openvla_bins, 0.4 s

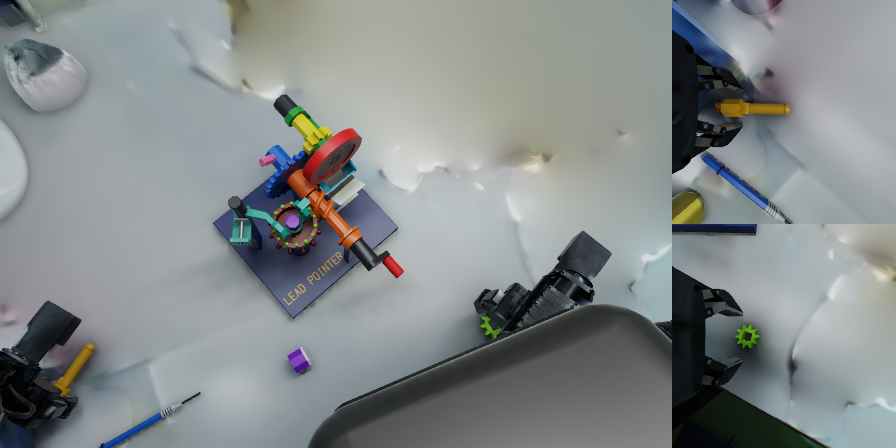R 255 151 843, 0 24 97, 74 65 -17, 68. L -433 263 844, -3 30 95, 86 49 -12, 48. Camera 907, 0 -25 -97

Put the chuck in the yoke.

128 128 128 128 128 128 165 128 129 131 128 128 128 118
